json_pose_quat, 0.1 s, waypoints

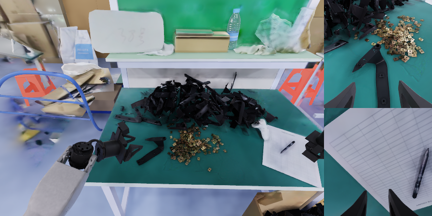R 561 -567 74, 12 -12 -99, 87 49 4, 27. L 583 163 125, 56 -71 -41, -80 -60 -6, 54. Base. Camera 155 61 634, 79 0 -61, 0 -100 0
{"right": {"position": [0.561, -0.567, 0.074], "rotation": [0.081, 0.505, 0.859, -0.022], "gripper": 0.027}, "left": {"position": [0.583, 0.163, 0.125], "rotation": [0.221, 0.745, -0.390, 0.494], "gripper": 0.054}, "base": [0.000, 0.000, 0.000]}

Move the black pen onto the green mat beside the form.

{"right": {"position": [0.613, -0.573, 0.067], "rotation": [0.082, 0.512, 0.855, -0.002], "gripper": 0.028}, "left": {"rotation": [0.219, 0.746, -0.389, 0.495], "gripper": 0.055}}
